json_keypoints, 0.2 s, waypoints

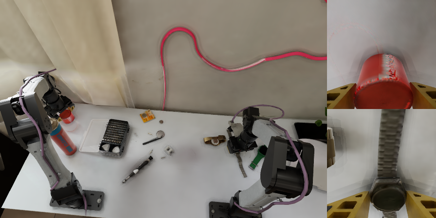R 263 -342 18, 0 0 -100, 28 -96 0, 36. L 357 472 41, 0 -1 -100, 86 -51 1, 54. Camera -95 -19 878, 53 2 -85, 8 -100 2
{"right": {"points": [262.7, -342.0, 137.7, 255.0, -315.1, 17.7, 270.4, -368.9, 17.7]}, "left": {"points": [356.9, 473.1, 160.5, 389.0, 453.6, 40.7, 325.3, 491.0, 40.3]}}

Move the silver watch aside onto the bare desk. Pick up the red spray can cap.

{"right": {"points": [262.2, -342.1, 149.3, 259.5, -332.4, 29.4, 264.8, -351.7, 29.3]}, "left": {"points": [355.1, 472.4, 170.4, 369.5, 463.4, 50.4, 341.2, 480.0, 50.3]}}
